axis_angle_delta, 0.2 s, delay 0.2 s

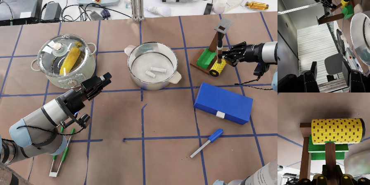R 658 -375 111, 46 60 -66, -79 61 0, 17. L 476 112 260, 63 -77 -10, 12 22 -97, 45. Camera 174 -15 800, 41 3 -91, -2 -100 -5

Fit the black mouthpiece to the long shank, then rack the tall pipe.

right position: 0.5 -0.3 0.0; rotation: 0.97 -0.24 0.01 0.9; gripper: 0.0
left position: 0.0 0.0 0.0; gripper: 4.4
